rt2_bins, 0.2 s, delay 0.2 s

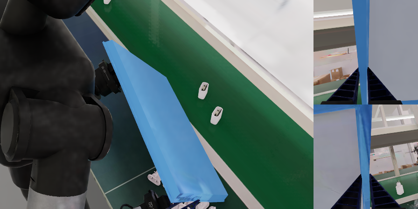R 219 -306 204, 86 -18 47, -11 -98 -18, 18. L 316 169 231, 86 -18 48, -11 -98 -18, 18. Camera -44 -566 955, 34 56 -75, 85 -52 0

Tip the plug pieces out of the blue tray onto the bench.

0 135 134 130 129 132 128 255 135 134 128 127 131 128 255
